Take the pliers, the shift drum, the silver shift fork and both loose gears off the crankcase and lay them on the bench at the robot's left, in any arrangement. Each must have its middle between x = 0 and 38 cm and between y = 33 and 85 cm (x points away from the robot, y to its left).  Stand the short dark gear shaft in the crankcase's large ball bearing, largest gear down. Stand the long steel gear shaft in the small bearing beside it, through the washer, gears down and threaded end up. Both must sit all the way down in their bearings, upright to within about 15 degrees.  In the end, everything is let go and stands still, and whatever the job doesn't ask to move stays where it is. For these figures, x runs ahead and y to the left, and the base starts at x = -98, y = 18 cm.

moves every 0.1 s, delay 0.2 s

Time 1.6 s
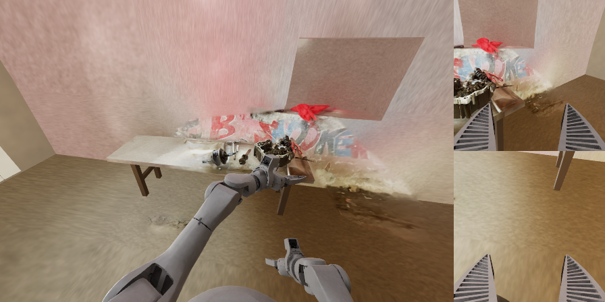C532 R564716343499587549600501500119e553608228 L581610389582523552555493417118e452596281 E500533

L588426415523532502500e518457544
L590425389528538504500e523444549
L567454386528537507500e522439543
L543486388528536511500e521436536
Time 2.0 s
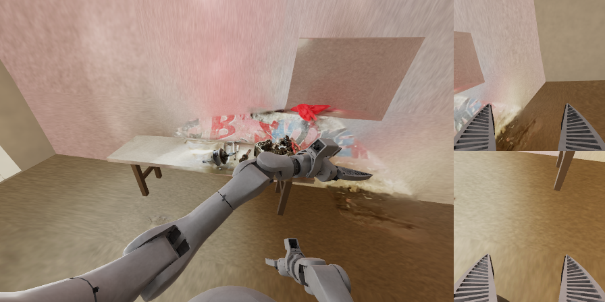C532 R564716343499587549600501500119e553608228 L617581358597513519516520403118e459582297 E500533

L520513400528534514500e520435530
L498536418527532517500e520434522
L477553441526529520500e519435516
L460562467525526522500e517437510
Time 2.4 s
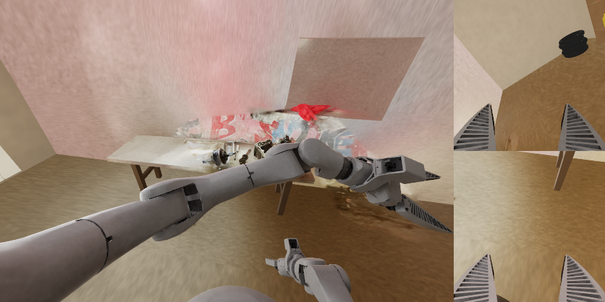C532 R564716343499587549600501500119e553608228 L631583311591532475461551423118e468557311 E500533

L445564492524522524500e516440505
L434560515524519524500e514443500
L426551534522516524500e512447497
L422538550521513524500e511451494
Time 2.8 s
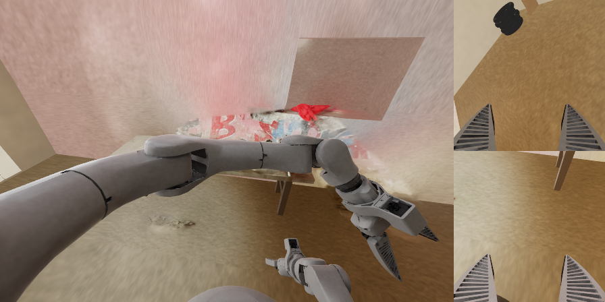C532 R564716343499587549600501500119e553608228 L611612298562570463422550463118e475534314 E500533

L422525559519510523500e510455491
L424512563517508521500e508460490
L500500500500500500500
R507498502 L500500500500500500506
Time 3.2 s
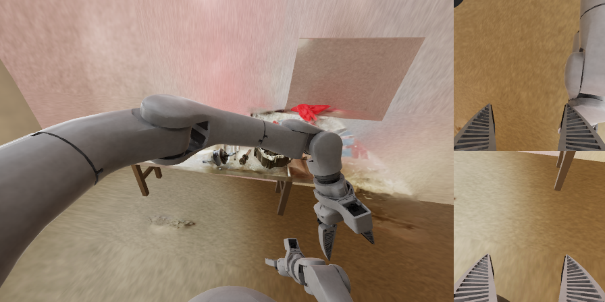C532 R563716343498587549600502501119e553608228 L585627311534590473406532486116e478519313 E500533

R504498501 L493506489498503502500
R503499501 L488506505501502503500
hold
hold
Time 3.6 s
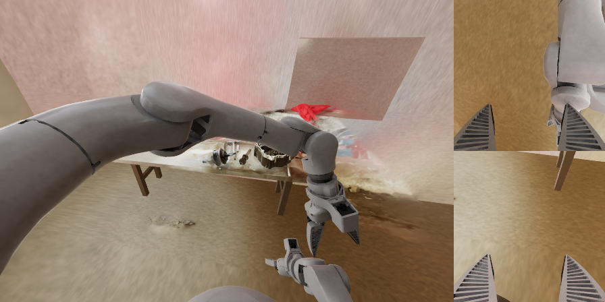C532 R563716343499587549600501500119e553608228 L581629313530592474405528488118e480515312 E500533

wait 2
L498495501
L497489502
L493478506
L489470508
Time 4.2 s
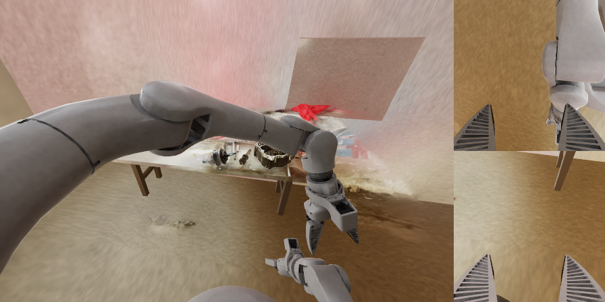C532 R564716343499587549600501500119e553608228 L580628314530592474405528488118e480514312 E500533

L481474516502500502500
L474480522505500505500
L465495531508501509500
L457507538510502512500
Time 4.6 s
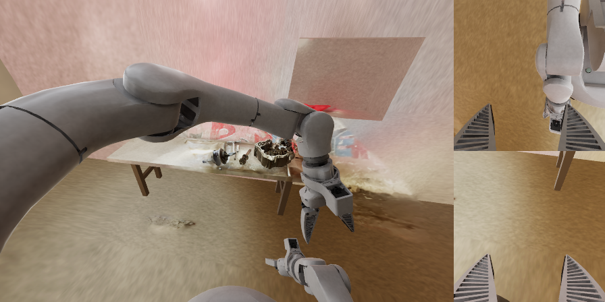C532 R564716343499587549600501500119e553608228 L574619318528593476404526489118e476508312 E500533

L452513543511503513500
L453513542511503513500
L460511536510502511500
L467509529508502509500
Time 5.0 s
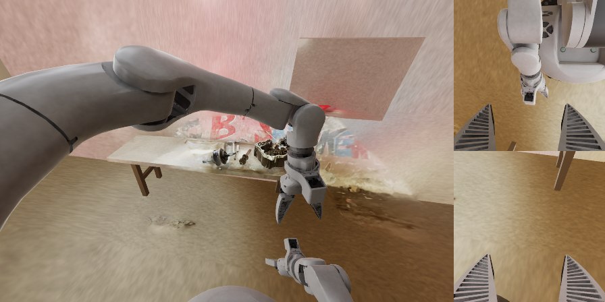C532 R564716343499587549600501500119e553608228 L555622334510599489401510495118e475504311 E500533

L478506519506501506500
L487503512504501504500e508494494
L494501506e508494495
L501498502
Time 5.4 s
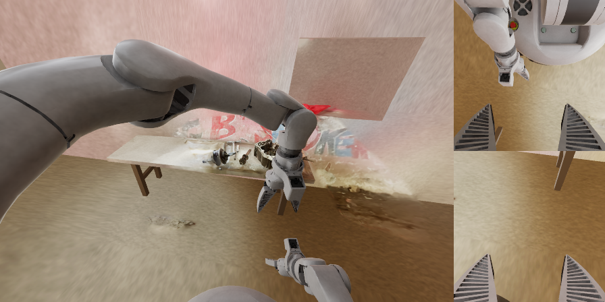C532 R564716343499587549600501500119e553608228 L543626344499600499400499498118e476503311 E500533

L502499499
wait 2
R504500495
R507500490498500500500
R515498476496500500500
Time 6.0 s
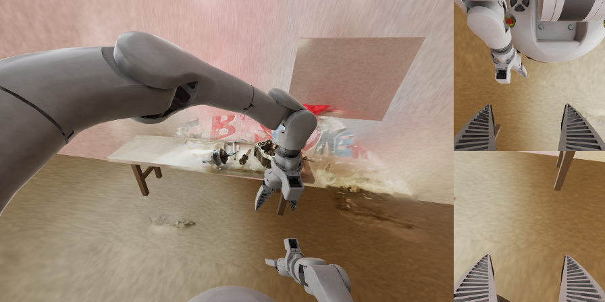C532 R564716343499587549600501500119e554608228 L542626346497600500400497498118e477502309 E500533

R521497465495500500500
R530499451493500500500
R534499443491499500500
R537498439490499499500
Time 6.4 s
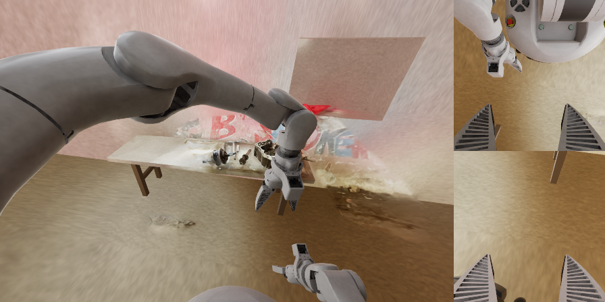C532 R572715333499590545600501500119e558607223 L542626345498600500400498498118e477502309 E500533

R537498439490499499500
R537498439491499499500
R537498438491500500500
R536498438490500500500
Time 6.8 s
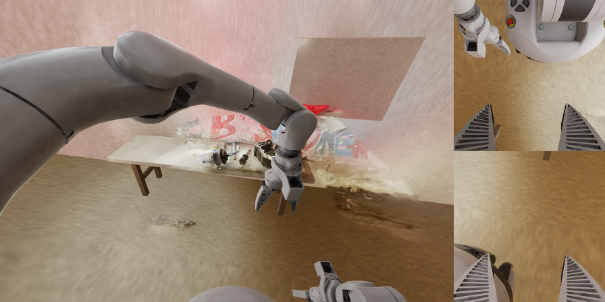C532 R587714309500594533600500501119e567605212 L542626345498600500400498498118e477502309 E500533

R536498439490499499500
R530498447492499500500
R525498454493499500500
R516499469495499500500
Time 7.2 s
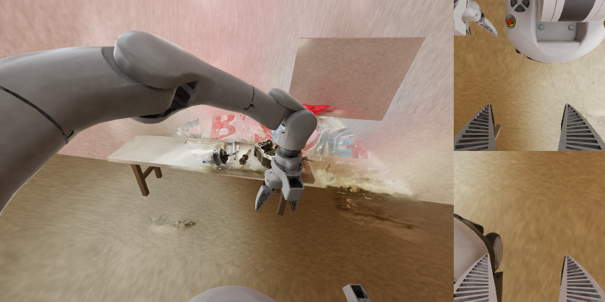C532 R603712286500598521600500501119e577599203 L542626345498600500400498498118e477502309 E500533

R509499480497500500500
R503500490
R499500496
R498500499
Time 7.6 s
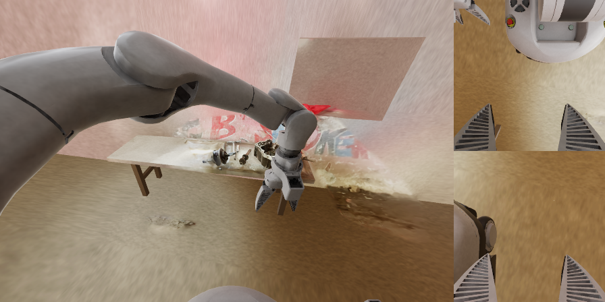C532 R610712275501599515600499501119e582596198 L542626345498600500400498498118e477502309 E500533

R498500499
R498500499
R497500500
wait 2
B505499500
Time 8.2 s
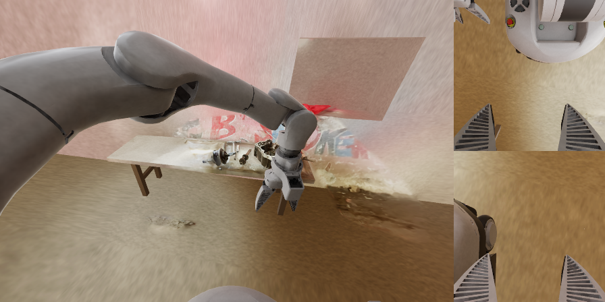C532 R610712275500599515600499501119e582596198 L542626345498600500400498498118e478502310 E500533

B510497499
B514496499
B518495498
B520494498
B521494498
B521494498
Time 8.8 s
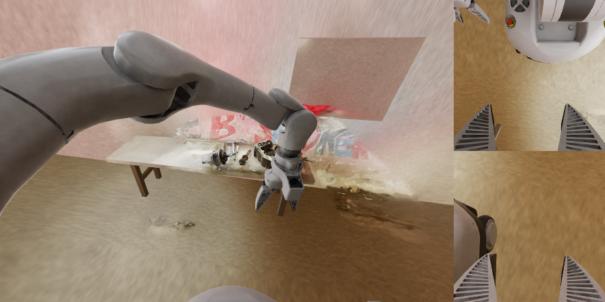C532 R610712275500599515600499501119e582596199 L542626346498600500400498498118e478502310 E500533

B521493497
B521493497
B522493498
B522493498
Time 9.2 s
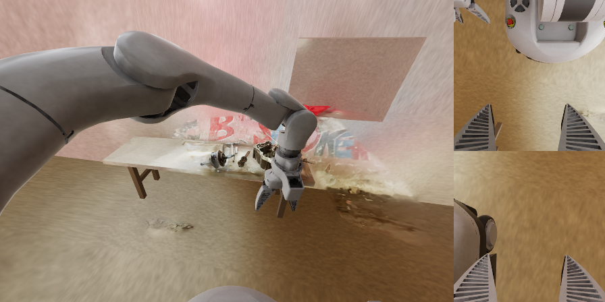C532 R607714275501599515600499500119e578598198 L540628346498600500400498499118e475504311 E500533

B522494498
B522494498
B521494497
B521493497
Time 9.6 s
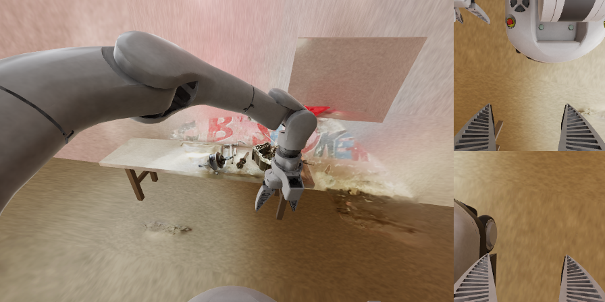C533 R604718275501599515600499499119e575602199 L538633347498600500400498500118e473509312 E500533

B521493498
B521493498
B521493497
B522493498
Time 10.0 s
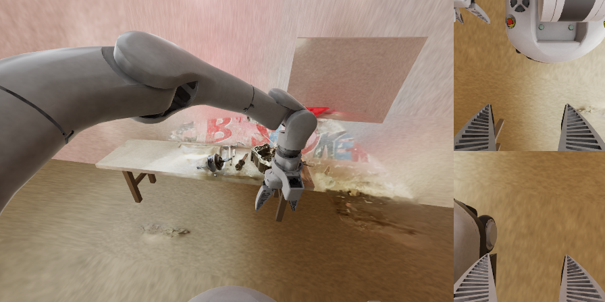C532 R608712278500599515600499501119e581596201 L541626349498600500400498498118e477502313 E500533

B522494498
B522494498
B522494498
B521493497
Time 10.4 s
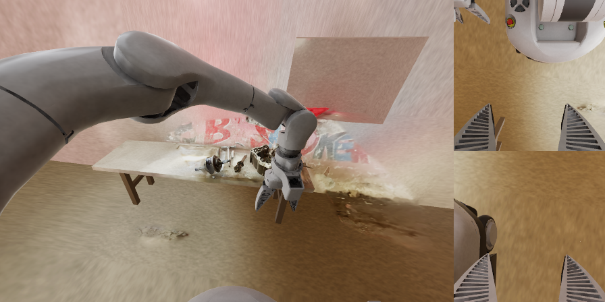C532 R610711278500599515600499501119e582595201 L543625348498600500400498498118e478501313 E500533

B521493497
B521493497
B521493498
B521494498
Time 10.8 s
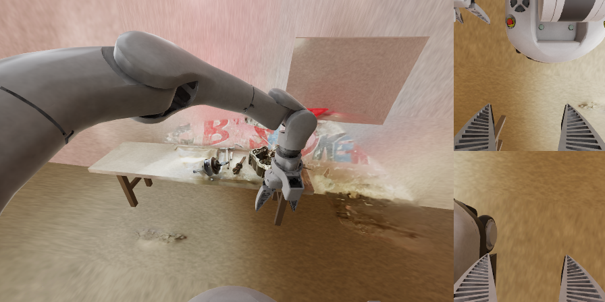C533 R608715273501599515600499500119e579599196 L541629344498600500400498499118e476505309 E500533

B521494498
B522494498
B522493498
B522493497
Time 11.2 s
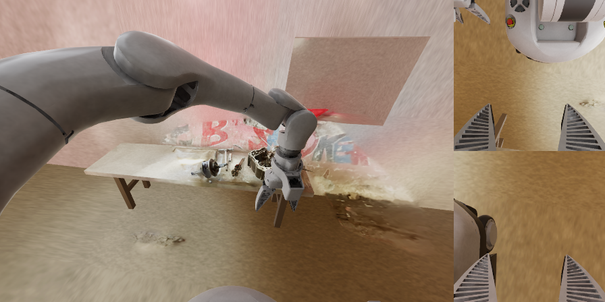C532 R611711277500599515600499501119e584595200 L544625347498600500400498498118e479501311 E500533

B522493497
B521493497
B521494498
B521494498
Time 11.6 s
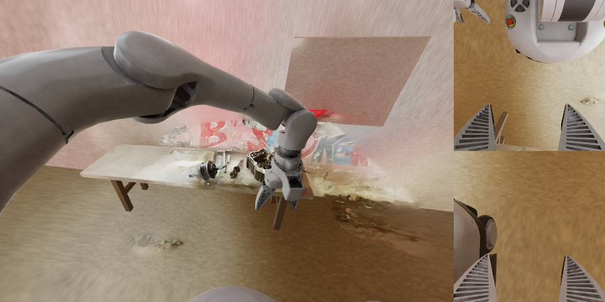C532 R605712276500599515600499501119e577596199 L537626347498600500400498498119e473502311 E500533

B521494498
B521493498
B522493498
B522493498
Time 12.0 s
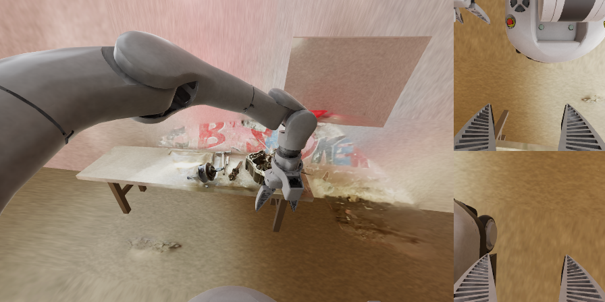C532 R613711275500599515600499501119e586595199 L546625346498600500400498498119e481501310 E500533

B522493497
B522494497
B521494497
B521494498
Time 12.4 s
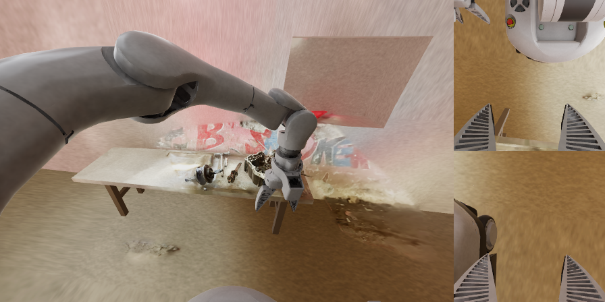C533 R610713275500599515600499501119e582597199 L543627346498600500400498498119e478503310 E500533

B521494498
B521493498
B521493498
B522493498
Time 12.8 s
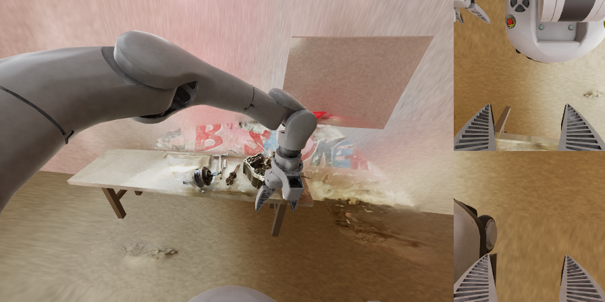C533 R609712273500599515600499500119e581596196 L543626344498600500400498499119e478502309 E500533

B522493498
B522494498
B522494497
B521494497
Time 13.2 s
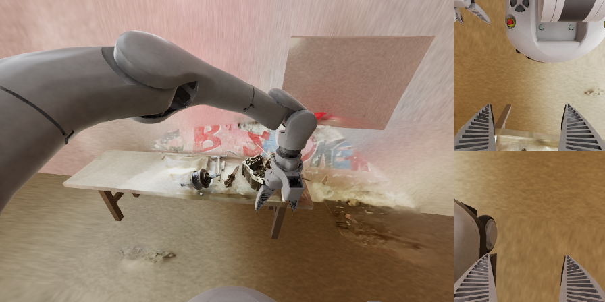C533 R608712274501599515600499499119e580596198 L542626345498600500400498500119e477502311 E500533

B521493497
B521493498
B521493498
B522493498
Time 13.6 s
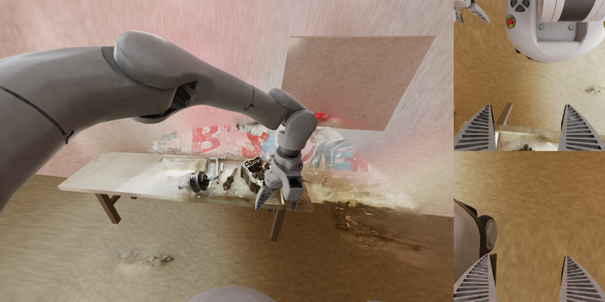C533 R610714276500599515600499500119e582598199 L543629347498600500400498499119e478505311 E500533

B522494498
B522494498
B522494497
B521494497
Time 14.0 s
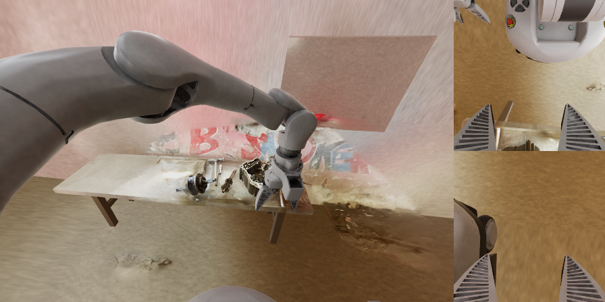C533 R612717273501599515600499500119e583601196 L545631344498600500400498499119e480507309 E500533

B521493498
B521493498
B521493498
B521493498
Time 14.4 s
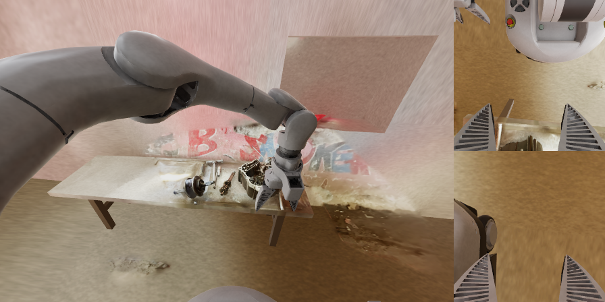C533 R609713276500599515600499501119e581597199 L541627347498600500400498498119e477503311 E500533

B522494497
B522494497
B522494498
B522494498
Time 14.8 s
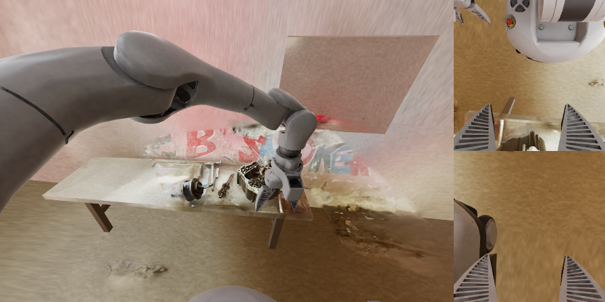C532 R613717277501599515600499500119e584601200 L546631348498600500400498499119e481507313 E500533

B521493498
B521493498
B521493497
B521493497
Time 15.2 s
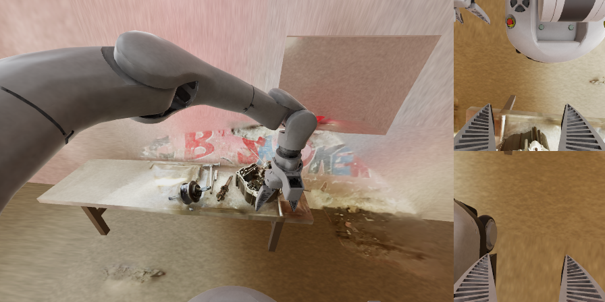C532 R608713279500599515600499501119e580597202 L541627349498600500400498498119e476503313 E500533

B521494497
B522494498
B522494498
B522494498
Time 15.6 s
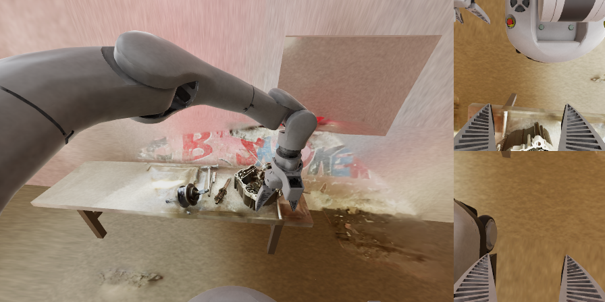C533 R609714275500599515600499501119e581597198 L542628346498600500400498498119e477504310 E500533

B522493498
B521493498
B521493498
B521493498
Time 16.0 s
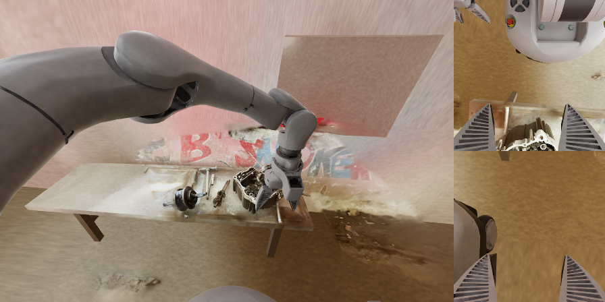C533 R608712275501599515600499500119e580596198 L542626346498600500400498499119e477502311 E500533

B521494497
B522494497
B522494497
B522494498
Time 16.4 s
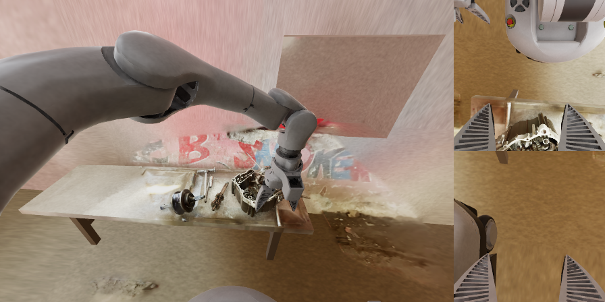C533 R610710275500599515600499501119e583594198 L543624345498600500400498498119e478500310 E500533

B522493498
B521493498
B521493498
B521494498
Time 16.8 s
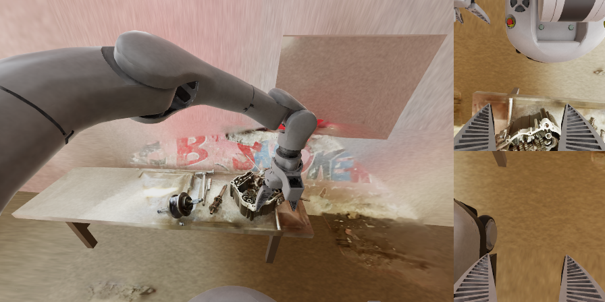C532 R611712278500599515600499501119e584596201 L544626349498600500400498498119e479502312 E500533

B521494497
B521494498
B522494498
B522494498
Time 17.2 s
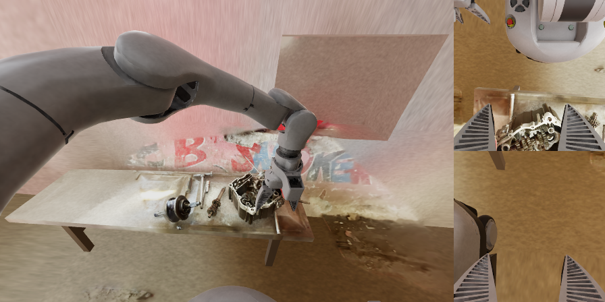C533 R610711277500599515600499500119e582595200 L543625348498600500400498499119e478502312 E500533

B522493497
B522493497
B521493497
B521493498
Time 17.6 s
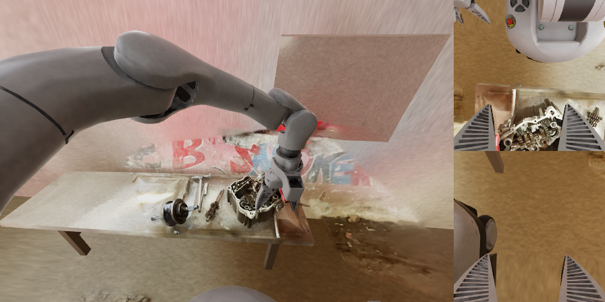C533 R609712273501599515600499499119e581596197 L543626345498600500400498500119e478502310 E500533

B521494498
B521494498
B522494498
B522494498
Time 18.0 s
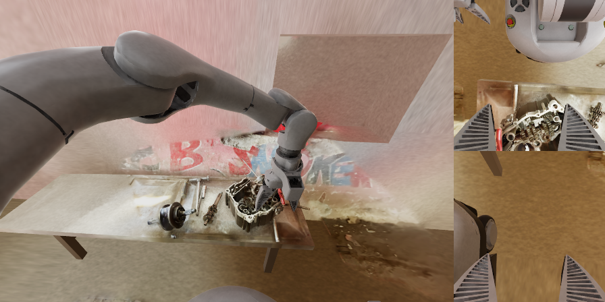C532 R608711276501599515600499500119e580595200 L542625348498600500400498499119e476501313 E500533

B522494497
B522493497
B521493497
B521493498
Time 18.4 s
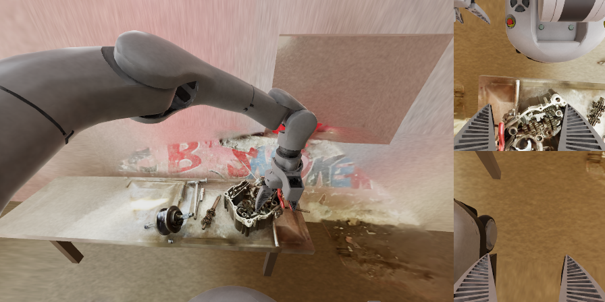C532 R610711276500599515600499501119e583595199 L543625346498600500400498498119e478501310 E500533

B521494498
B521494498
B522494498
B522494498
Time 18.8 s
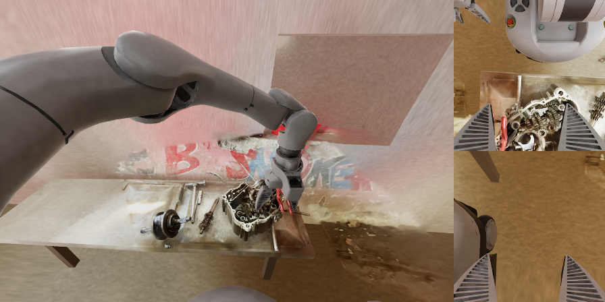C533 R611713278500599515600499502119e584597201 L543627348498600500400498497119e479503312 E500533

B522494498
B522493497
B521493497
B521493497
